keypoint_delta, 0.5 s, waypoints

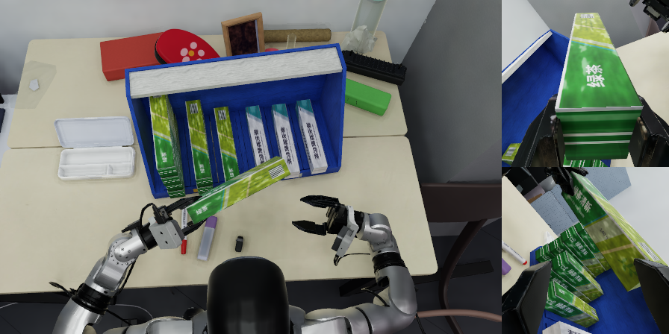R 120 828 262, -98 -14 13, 18 -85 49, 63. L -89 797 262, 85 6 53, 42 55 -72, 34. Camera 1035, 1 91 40, 100 -1 0

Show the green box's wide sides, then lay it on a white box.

R488469510506504459486518469 L466467482504515474533511454
